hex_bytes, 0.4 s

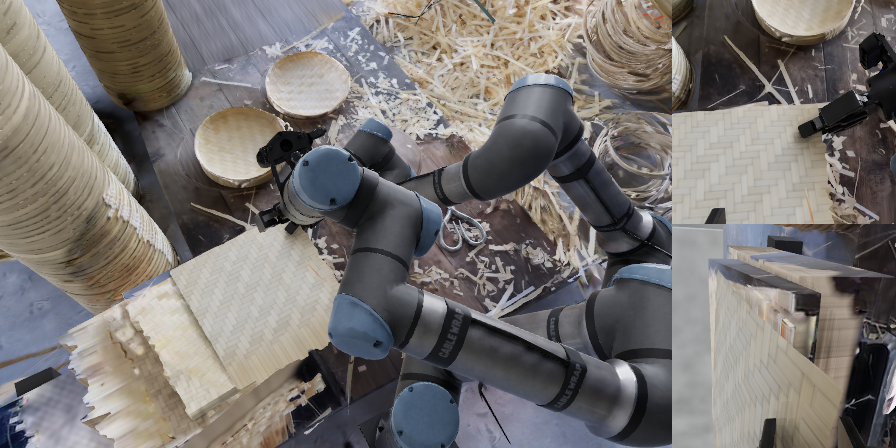R -100 1073 652, -64 31 -71, 21 95 22, 36. L -71 789 521, -20 88 43, 88 -3 47, 88. Camera 1216, 0 85 53, 100 0 0

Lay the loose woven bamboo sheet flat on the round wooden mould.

8027F87FD8017FD7F8FFE800800800800800800000
